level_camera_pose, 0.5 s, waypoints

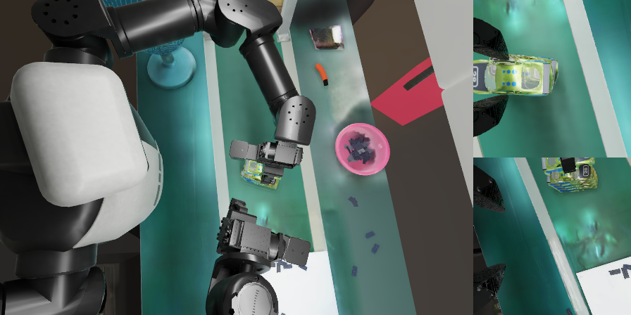R -26 659 -33, -20 98 6, -28 0 -96, 74. L 99 824 138, -6 100 2, 19 0 98, 51. Camera 948, 0 98 21, 100 0 0
R493665242480598506472500404074 L525706285494600502519500598051

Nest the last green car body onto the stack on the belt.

L526707281495600502526499597009
